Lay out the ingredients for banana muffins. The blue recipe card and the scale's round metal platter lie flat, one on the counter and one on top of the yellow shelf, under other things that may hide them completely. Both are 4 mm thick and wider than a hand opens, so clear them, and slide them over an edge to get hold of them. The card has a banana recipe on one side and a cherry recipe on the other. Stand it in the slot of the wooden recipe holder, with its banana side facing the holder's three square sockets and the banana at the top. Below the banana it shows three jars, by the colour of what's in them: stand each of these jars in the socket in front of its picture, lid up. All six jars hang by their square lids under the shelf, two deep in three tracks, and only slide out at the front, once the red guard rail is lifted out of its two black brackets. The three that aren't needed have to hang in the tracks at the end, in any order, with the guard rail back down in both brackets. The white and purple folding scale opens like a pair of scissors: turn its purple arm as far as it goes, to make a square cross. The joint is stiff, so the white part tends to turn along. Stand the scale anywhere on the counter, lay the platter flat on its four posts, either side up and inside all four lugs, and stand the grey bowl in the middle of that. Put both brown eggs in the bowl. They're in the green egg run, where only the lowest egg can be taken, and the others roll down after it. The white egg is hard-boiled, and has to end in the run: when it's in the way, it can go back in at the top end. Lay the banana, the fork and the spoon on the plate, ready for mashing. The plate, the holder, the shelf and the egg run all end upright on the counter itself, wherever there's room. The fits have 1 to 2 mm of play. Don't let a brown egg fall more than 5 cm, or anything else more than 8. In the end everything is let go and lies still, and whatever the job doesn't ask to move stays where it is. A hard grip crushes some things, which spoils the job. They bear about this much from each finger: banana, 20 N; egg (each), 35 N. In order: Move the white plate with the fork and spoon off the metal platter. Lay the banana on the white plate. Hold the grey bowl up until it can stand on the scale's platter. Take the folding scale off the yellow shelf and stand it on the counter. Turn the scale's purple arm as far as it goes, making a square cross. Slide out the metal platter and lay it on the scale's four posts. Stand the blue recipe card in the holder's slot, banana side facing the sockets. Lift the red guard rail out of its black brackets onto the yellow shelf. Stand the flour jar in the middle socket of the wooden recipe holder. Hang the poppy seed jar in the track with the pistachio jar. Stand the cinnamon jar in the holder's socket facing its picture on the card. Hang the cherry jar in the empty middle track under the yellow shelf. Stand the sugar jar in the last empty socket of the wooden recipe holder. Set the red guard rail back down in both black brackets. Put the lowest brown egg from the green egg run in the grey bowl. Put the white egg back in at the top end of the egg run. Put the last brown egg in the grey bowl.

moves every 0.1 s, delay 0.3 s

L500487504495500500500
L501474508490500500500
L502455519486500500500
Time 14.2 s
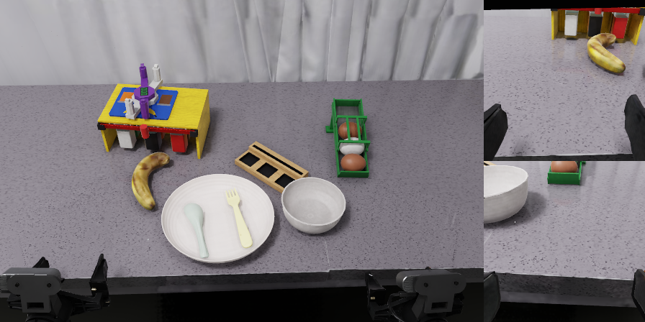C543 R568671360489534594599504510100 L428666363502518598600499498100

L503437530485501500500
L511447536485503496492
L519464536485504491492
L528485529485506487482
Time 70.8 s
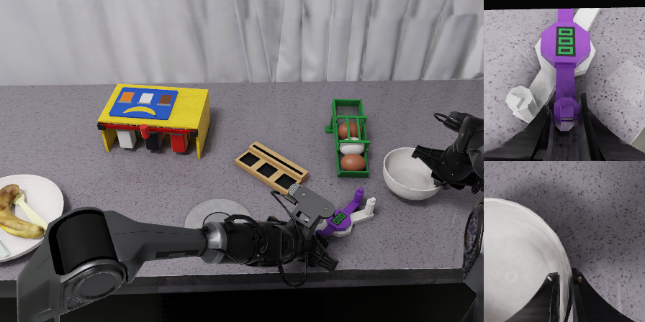C543 R602666410510590543584515448009 L536676381550569553573499432024

L496493495
L491487491
L487474486
L486466481
L492461491497501507491
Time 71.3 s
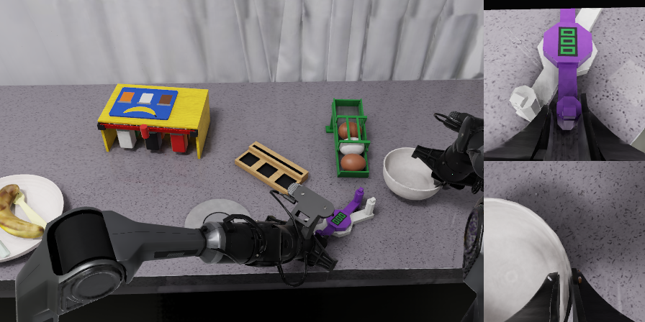C543 R602665410510590543584515448009 L535674381549568554574500433024

L499461503495502513491
L505472509490506516489
L507486510487509516493
L505500507489508512500
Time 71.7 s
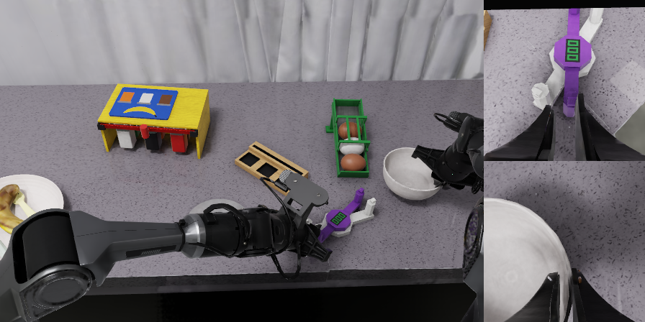C543 R602665410510590543584515448009 L532661379545572553574503433016

L506510504490508509500
L506512504491508506500
L508511504491508505500
L507509504492508504500
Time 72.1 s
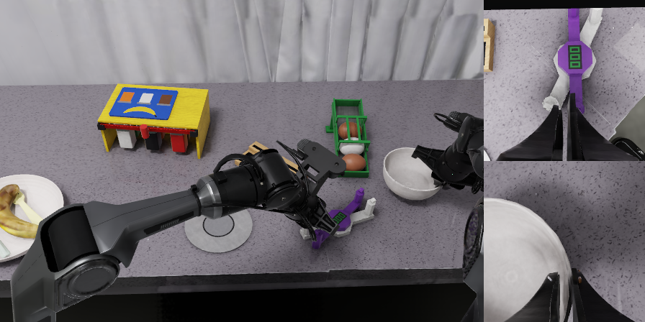C543 R602665410510590543584515448009 L532656382537583542569506428009

L507508503492507503492
L507508502493507502492
L506508502493507502500
L506505500495505500500
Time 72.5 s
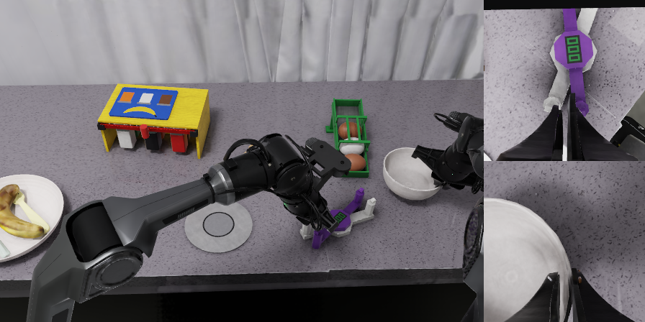C543 R602665410510590543584515448009 L533660384533589531562504422000

L506502498496503499500
L506500497497501498500
L506499497498501497500
L506499497498501497500
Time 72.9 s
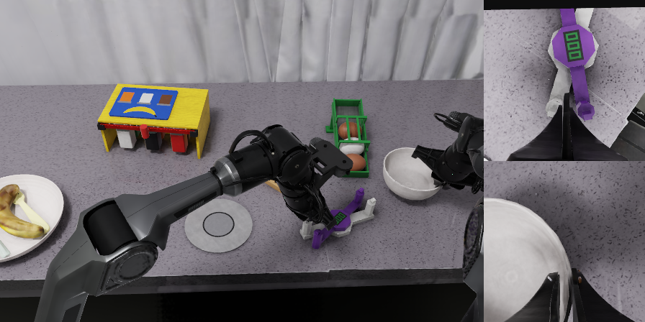C543 R602665410510590543584515448009 L533662386531592525558503418000

L506500497498501497500
L506499497498501497500
L504500499
L503499501
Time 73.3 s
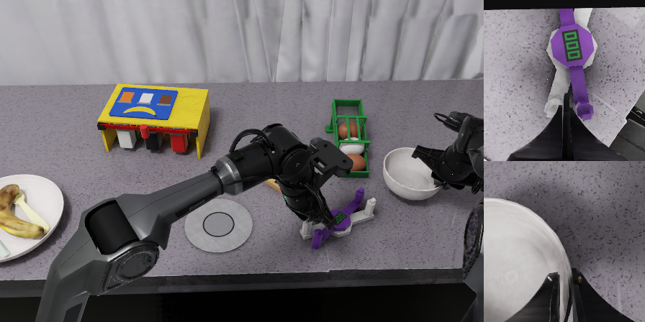C543 R602665410510590543584515448009 L533662385531592524558502418000

L502499501
hold
hold
hold
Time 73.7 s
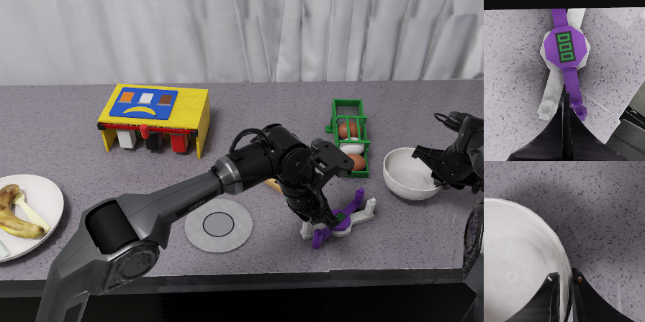C543 R602665410510590543584515448009 L534662385533592523557500418000

L501508500500501499500
L502517500500502499500
L501520500
L499517499
L499514499
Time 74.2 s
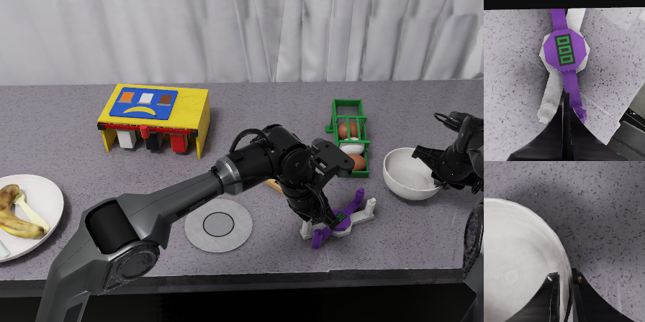C543 R602665410510590543584515448009 L535664385535591523556499417000

L499513499
L499513499
L498514499
L498510498
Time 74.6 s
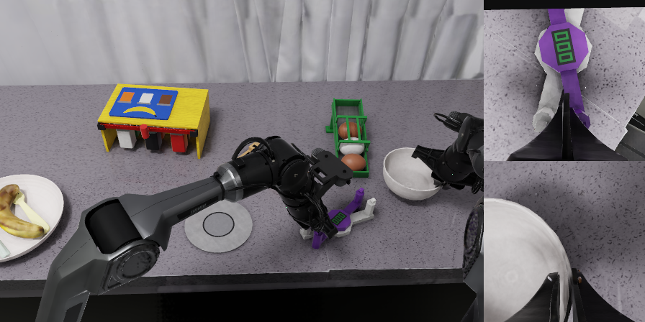C543 R602665410510590543584515448009 L535669385535591523556499417000

L498507498
L498504498
L498503498
L501501499499501500514
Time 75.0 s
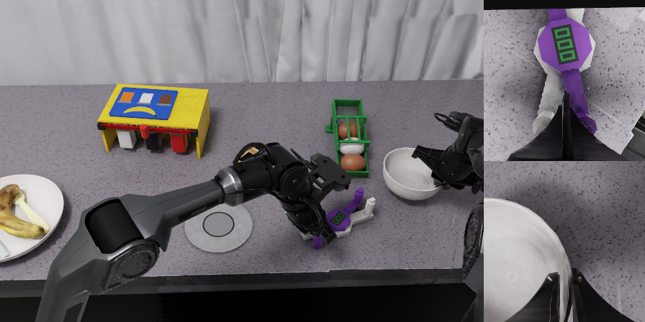C543 R602665410510590543584515448009 L535671385535591523556499417000

L504499501500501499509
L505501502500500499512
L504503504500500499506
L502504502500500501519
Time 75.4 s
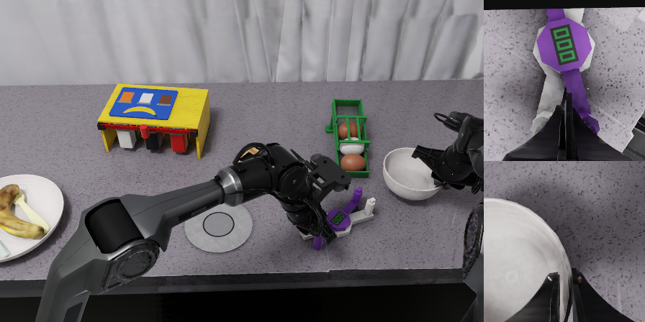C543 R602665410510590543584515448009 L536671385536591522555499416010

L501505501499500502516
L501505502499500502523
L502504502499500502516
L502503502499500502520
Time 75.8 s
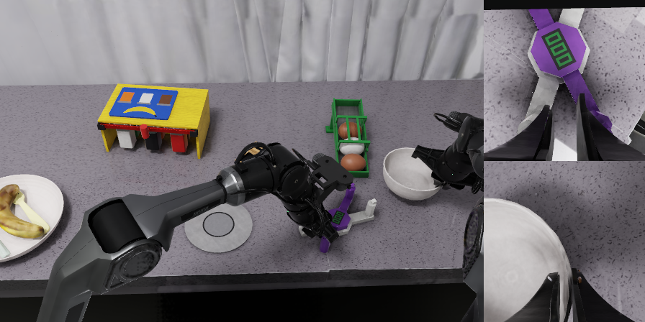C543 R602665410510590543584515448009 L537672386537590522555498416026

L502503502499500502513
L503503502499500502517
L503503501499500502511
L501504500499500502509
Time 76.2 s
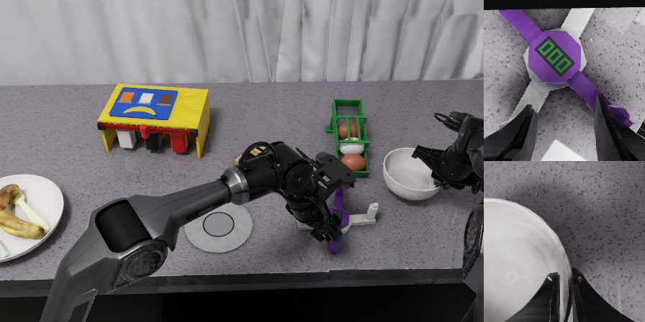C543 R602665410510590543584515448009 L539672387537590522555498416056

L499505500500500503505
L498506500500500503507
L497507501500500503507
L497507501500500503507
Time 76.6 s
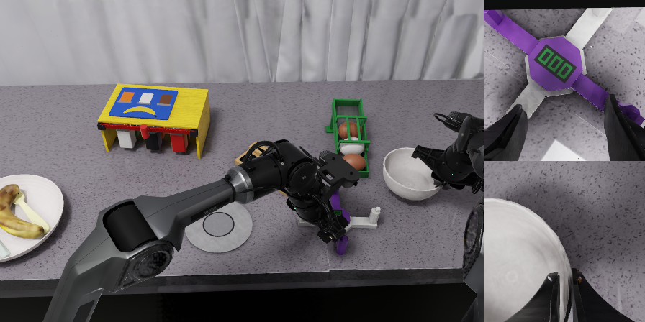C543 R602665410510590543584515448009 L540672388537590522555498416067

L497507501500500503506
L497507501500500503506
L497507501500500503506
L497507501500500503506
L497507500500500502506
L498506500500500502506
L498506500500500502506
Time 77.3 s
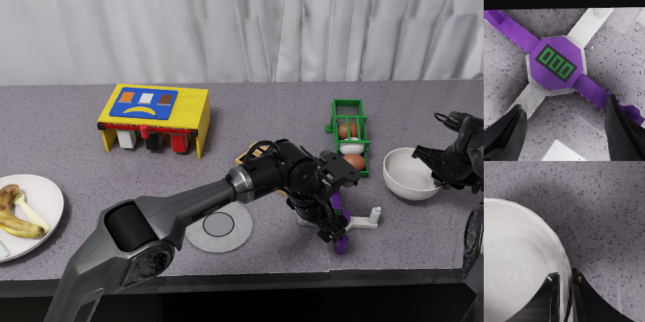C543 R602665410510590543584515448009 L540672388536590522555499416067

L498506500500500502491
L498506499499500502491
L498505499499500501494
L499496498
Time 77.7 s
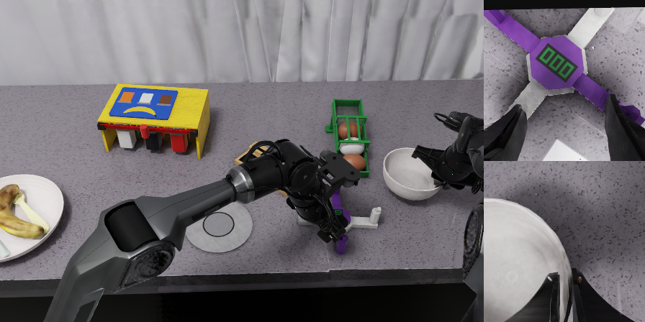C543 R602665410510590543584515448009 L540672388536591523555499416066

L500492498
L501492499
L499474501
L496456502501498498500
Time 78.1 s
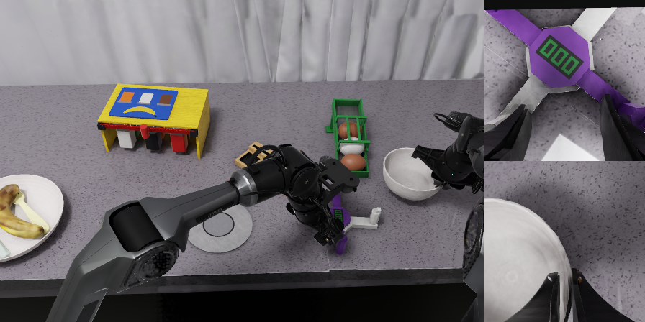C543 R602665410510590543584515448009 L539676388533592522555501416060

L483450508501491497500
L471454514501484497500
L462467521500478497506
L459479523500476499506
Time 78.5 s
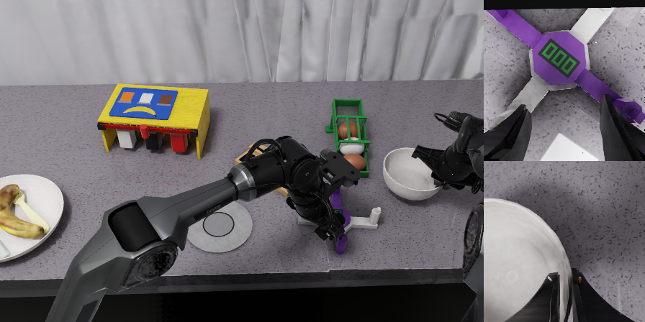C543 R602665410510590543584515448009 L538667388534592522556500417060

L469491517500483500500
L469497516499483501505
L466499517498481501500
L461500519498477500506
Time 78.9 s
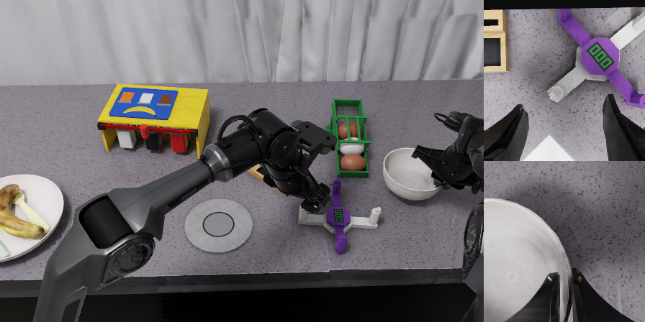C543 R602665410510590543584515448009 L526657394530591530574498433065

L456500522499475501500
L456501522499475501506
L457501522499475500505
L458505521499475501507
